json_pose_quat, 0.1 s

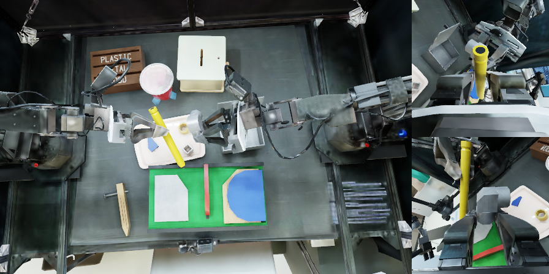R -29 -6 261, -6 94 -34, 75 -18 -63, 27. L -27 72 300, -1 -92 -38, -46 -34 82, 17. Camera -168 -18 852, 21 -1 -98, -6 -100 -1
{"right": {"position": [-0.029, -0.006, 0.261], "rotation": [0.533, -0.737, -0.355, -0.215], "gripper": 0.027}, "left": {"position": [-0.027, 0.072, 0.300], "rotation": [0.542, 0.807, -0.198, 0.126], "gripper": 0.017}}

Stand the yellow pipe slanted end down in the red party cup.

{"right": {"position": [-0.021, -0.027, 0.236], "rotation": [0.435, -0.709, -0.482, -0.275], "gripper": 0.000}, "left": {"position": [0.048, 0.089, 0.292], "rotation": [0.438, 0.848, -0.184, 0.233], "gripper": 0.000}}
